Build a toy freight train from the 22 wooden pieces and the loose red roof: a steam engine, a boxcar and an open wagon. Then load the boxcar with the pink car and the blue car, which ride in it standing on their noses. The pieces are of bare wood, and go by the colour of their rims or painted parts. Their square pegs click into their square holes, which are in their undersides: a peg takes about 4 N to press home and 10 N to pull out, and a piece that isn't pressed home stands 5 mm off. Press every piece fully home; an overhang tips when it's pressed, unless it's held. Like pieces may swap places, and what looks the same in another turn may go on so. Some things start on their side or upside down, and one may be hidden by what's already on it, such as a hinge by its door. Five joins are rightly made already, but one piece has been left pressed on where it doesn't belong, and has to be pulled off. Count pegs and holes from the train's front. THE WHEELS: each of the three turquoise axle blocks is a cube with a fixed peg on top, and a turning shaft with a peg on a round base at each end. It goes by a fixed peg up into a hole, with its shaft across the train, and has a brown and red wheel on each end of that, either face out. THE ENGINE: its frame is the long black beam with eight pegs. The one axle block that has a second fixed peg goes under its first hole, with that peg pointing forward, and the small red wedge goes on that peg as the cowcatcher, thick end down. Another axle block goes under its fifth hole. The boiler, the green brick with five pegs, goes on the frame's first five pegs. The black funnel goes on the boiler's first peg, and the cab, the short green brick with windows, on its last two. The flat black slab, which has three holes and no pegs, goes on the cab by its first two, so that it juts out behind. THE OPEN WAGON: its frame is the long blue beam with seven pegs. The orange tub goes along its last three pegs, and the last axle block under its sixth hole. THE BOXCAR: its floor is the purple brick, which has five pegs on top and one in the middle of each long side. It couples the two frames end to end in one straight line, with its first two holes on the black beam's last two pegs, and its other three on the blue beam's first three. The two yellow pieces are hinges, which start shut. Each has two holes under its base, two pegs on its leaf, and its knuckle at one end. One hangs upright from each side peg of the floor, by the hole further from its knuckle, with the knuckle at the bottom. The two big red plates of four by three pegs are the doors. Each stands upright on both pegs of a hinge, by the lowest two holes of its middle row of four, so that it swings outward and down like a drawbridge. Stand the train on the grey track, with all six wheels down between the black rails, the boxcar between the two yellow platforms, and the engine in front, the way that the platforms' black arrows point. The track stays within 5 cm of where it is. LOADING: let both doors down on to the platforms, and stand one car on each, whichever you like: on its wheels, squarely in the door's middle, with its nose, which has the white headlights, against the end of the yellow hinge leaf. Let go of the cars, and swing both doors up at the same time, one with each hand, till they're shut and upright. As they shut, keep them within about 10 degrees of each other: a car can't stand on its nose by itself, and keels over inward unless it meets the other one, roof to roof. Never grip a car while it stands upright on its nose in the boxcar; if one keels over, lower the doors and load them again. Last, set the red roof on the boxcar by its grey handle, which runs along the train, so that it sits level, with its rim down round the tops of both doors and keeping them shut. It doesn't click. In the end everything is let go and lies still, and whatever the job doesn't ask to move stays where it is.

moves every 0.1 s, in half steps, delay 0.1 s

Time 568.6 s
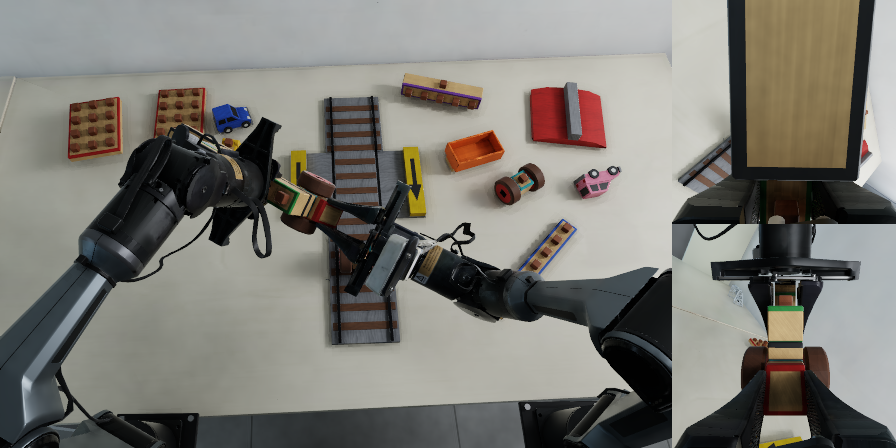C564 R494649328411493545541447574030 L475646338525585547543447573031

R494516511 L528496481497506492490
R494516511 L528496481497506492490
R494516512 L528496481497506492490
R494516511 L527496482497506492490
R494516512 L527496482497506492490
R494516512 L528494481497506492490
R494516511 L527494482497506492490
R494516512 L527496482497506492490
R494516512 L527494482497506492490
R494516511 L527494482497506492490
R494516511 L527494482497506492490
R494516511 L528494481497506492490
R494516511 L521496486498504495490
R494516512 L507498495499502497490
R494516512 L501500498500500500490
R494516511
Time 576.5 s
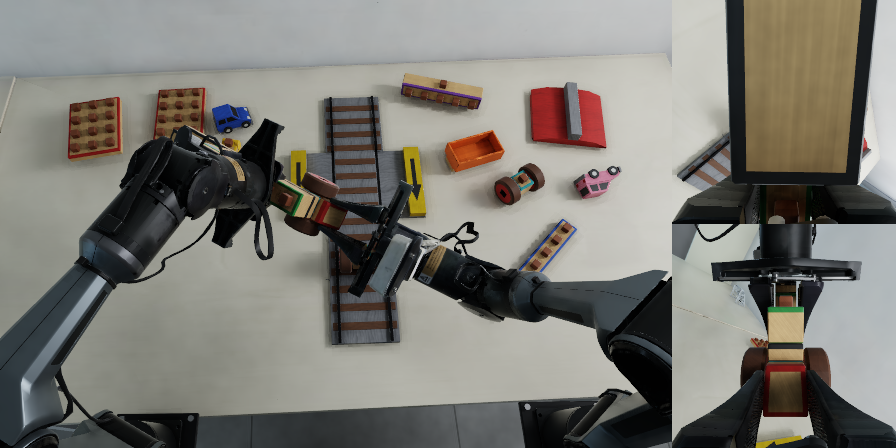C564 R494648326410492543540447574053 L477646337526585546543447573031

R503502504 L495502502
R505506507 L494502503
R504508509 L494502503
R522510500 L494502503
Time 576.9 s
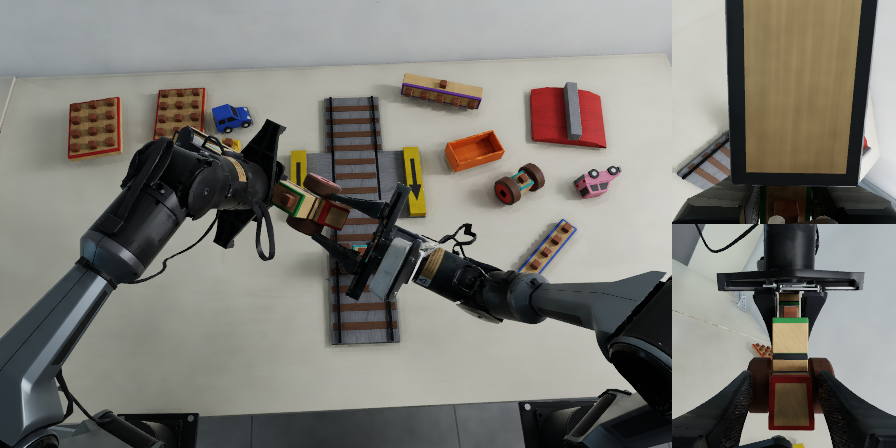C564 R494647326410491543540447574055 L477646337527585546543447573031

R536512492 L494502503
R545516487 L491502504
R538516492 L485502508
R531512491494502495500 L481502510
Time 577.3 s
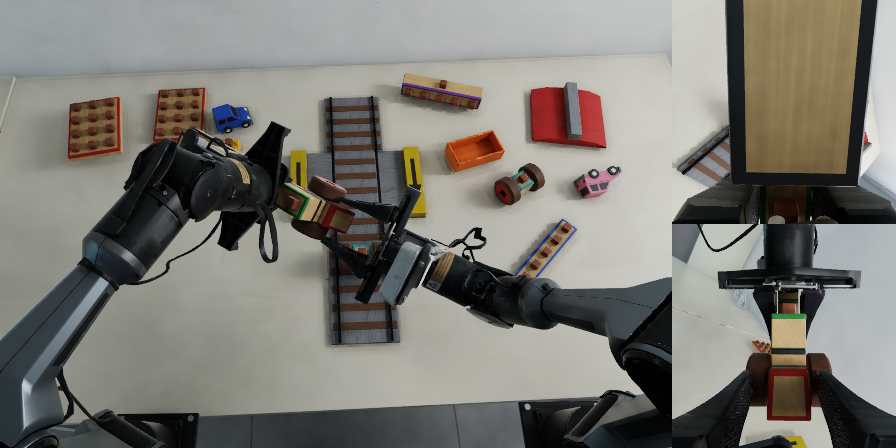C564 R498647324410493544541446574055 L479646336528585545544447573031

R523510494496500495500 L481502510
R520510497496500495500 L481502510
R513510500 L484502510
R511510501 L485502508
